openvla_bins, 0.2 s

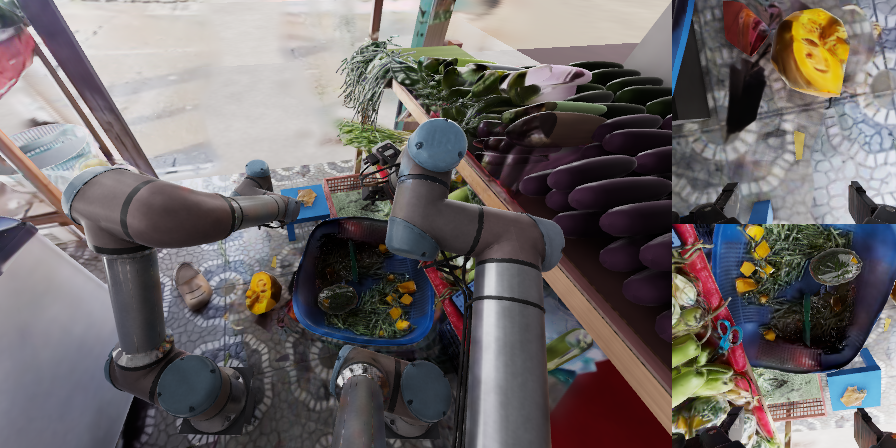R 136 -58 680, -2 16 99, -100 -1 -2, 88. L -268 15 1133, -3 64 77, -100 1 -5, 87. Camera 1163, 3 -64 -77

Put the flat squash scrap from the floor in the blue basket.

128 128 128 128 128 128 255 122 154 162 128 128 128 255
